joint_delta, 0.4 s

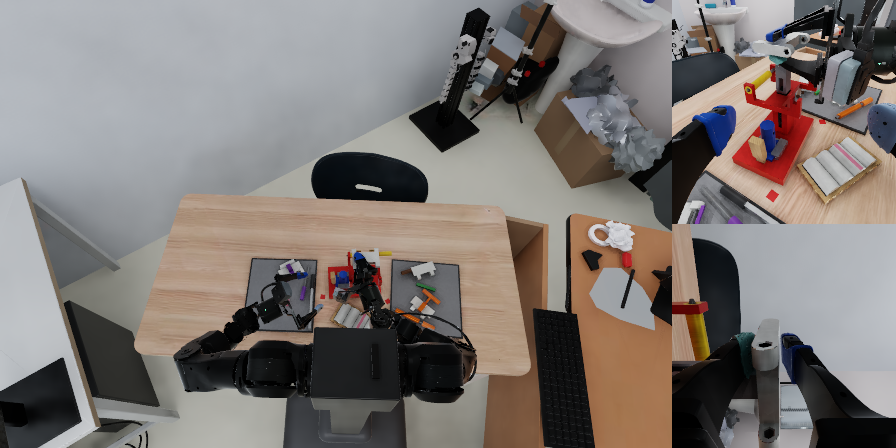R joints 21 28 -68 85 -65 -21 -38, 335 -14 198, 95 31 0, 0 0 100, 14. L joints -11 -60 56 83 -29 -25 -51, 242 109 199, 46 -89 -4, -89 -46 2, 94. Camera -111 17 1246, 47 2 -88, 2 -100 -2

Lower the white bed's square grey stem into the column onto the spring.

R495488498465493473509486 L500500500500500500500501
